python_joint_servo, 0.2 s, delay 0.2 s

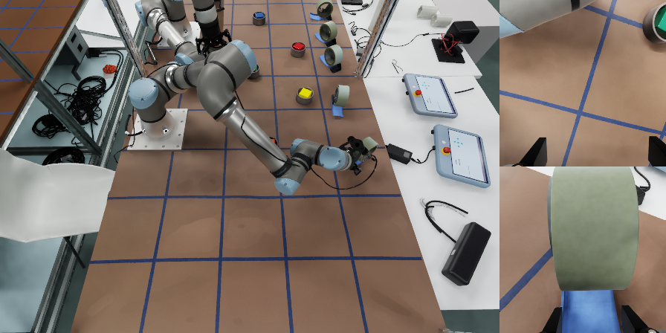R joints 57 -34 68 -143 -51 298, 861 -577 26, 54 39 -75, 58 -81 -1, 54. L joints -143 -188 87 -164 95 -160, 291 -185 257, 11 -1 -99, 95 30 11, 88. Camera 430 -1154 989, -1 50 -86, 100 0 -1
right.servo_j([0.993, -0.592, 1.195, -2.490, -0.886, 5.196])
right.gripper.move(0.054)
left.servo_j([-2.493, -3.286, 1.527, -2.867, 1.659, -2.790])
left.gripper.move(0.088)

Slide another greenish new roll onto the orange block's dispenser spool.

right.servo_j([0.990, -0.591, 1.195, -2.487, -0.883, 5.192])
right.gripper.move(0.088)
